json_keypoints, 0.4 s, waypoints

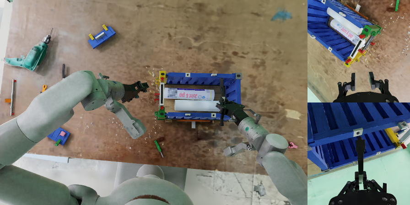R 410 -196 282, 57 39 -72, -24 92 31, 7. L 385 101 334, 18 -41 -89, -61 67 -43, 29. Camera 265 32 1150, 12 2 -99, 16 -99 0
{"right": {"points": [341.9, -242.5, 368.9, 413.7, -208.7, 277.8, 407.2, -183.3, 286.2]}, "left": {"points": [362.5, 149.8, 440.8, 369.7, 117.3, 322.9, 399.7, 84.4, 344.1]}}

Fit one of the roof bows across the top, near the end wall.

{"right": {"points": [360.9, -206.9, 358.2, 419.1, -192.9, 253.7, 415.7, -173.4, 256.4]}, "left": {"points": [362.6, 149.9, 440.8, 369.4, 117.7, 322.7, 400.1, 84.1, 344.3]}}
